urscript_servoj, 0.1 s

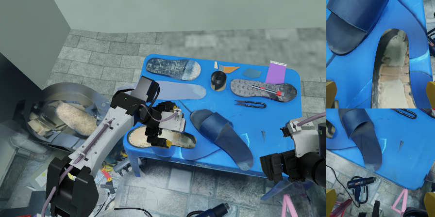R joints 5 74 79 -66 -5 -9, 300 -266 422, 47 13 -87, 27 -96 0, 93. L joints -24 134 114 -57 33 75, 428 25 257, -2 -57 -82, -98 19 -11, 93. Camera 151 -8 1030, 41 8 -91, 3 -100 -7
servoj([0.0932, 1.2946, 1.3824, -1.1558, -0.0785, -0.1497]) # right
rq_move(2) # right
servoj([-0.4157, 2.3313, 1.9974, -0.9892, 0.5691, 1.3088]) # left
rq_move(2) # left

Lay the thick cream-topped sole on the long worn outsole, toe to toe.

rq_move(0) # right
servoj([-0.4212, 2.3492, 1.9980, -0.9894, 0.5596, 1.3057]) # left
rq_move(0) # left
